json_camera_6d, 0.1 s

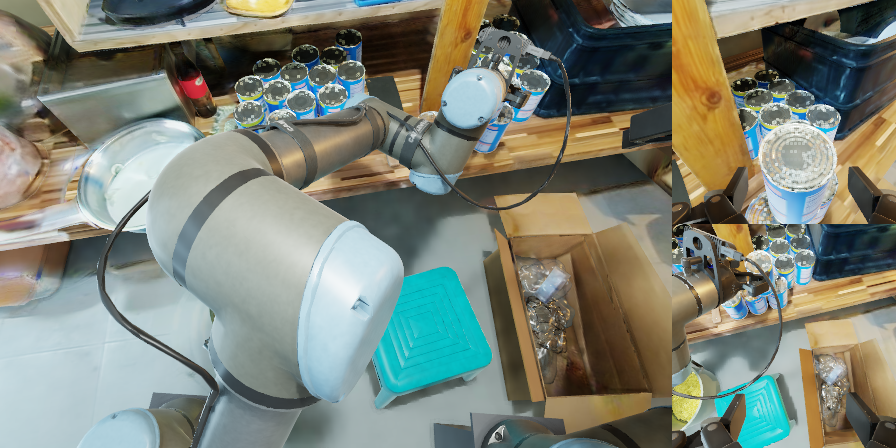R 386 -96 420, 6 0 100, 100 5 -6, 87. L 324 -290 741, 47 -40 79, 85 46 -27, 87. Camera 763, -4 -45 -89
{"right": {"position": [0.386, -0.096, 0.420], "rotation": [0.053, -0.999, -0.006, 0.997, 0.054, -0.057], "gripper": 0.087}, "left": {"position": [0.324, -0.290, 0.741], "rotation": [0.253, -0.795, -0.551, 0.846, 0.458, -0.273], "gripper": 0.087}}

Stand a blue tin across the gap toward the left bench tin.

{"right": {"position": [0.386, -0.096, 0.420], "rotation": [0.053, -0.999, -0.006, 0.997, 0.054, -0.057], "gripper": 0.087}, "left": {"position": [0.318, -0.286, 0.723], "rotation": [0.253, -0.795, -0.552, 0.845, 0.459, -0.273], "gripper": 0.088}}
